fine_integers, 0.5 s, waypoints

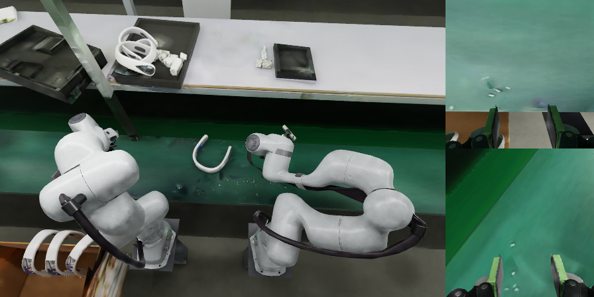R 415 -329 174, 36 -54 -76, -81 -58 3, 54. L 296 505 142, -11 -8 -99, 13 -99 7, 54. Camera -171 -46 1211, 49 2 -87, 5 -100 1
41517,-32942,17371,23722,-12085,8591,5444,29597,50498,14244,30544,1879,-1751,5406

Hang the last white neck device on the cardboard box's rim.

41941,-32740,17651,23948,-12184,8858,5437,37519,34457,13438,30728,-3090,2189,5472
